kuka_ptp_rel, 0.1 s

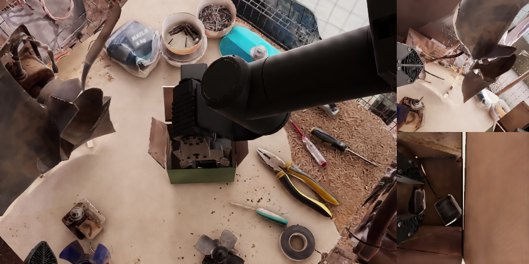R joints -103 -8 130 -89 171 8 -55, 387 -5 56, -7 -8 -99, -13 -99 9, 46. L joints 79 34 10 -147 -18 9 27, 259 298 167, 96 5 -26, -15 -71 -69, 0. Camera 168 54 831, 36 -6 -93, -16 -99 0

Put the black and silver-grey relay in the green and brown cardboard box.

R: PTP_REL {A1 0.22, A2 0.15, A3 0.27, A4 0.23, A5 0.08, A6 -0.04, A7 0.31}
R: GRIP(30.4)
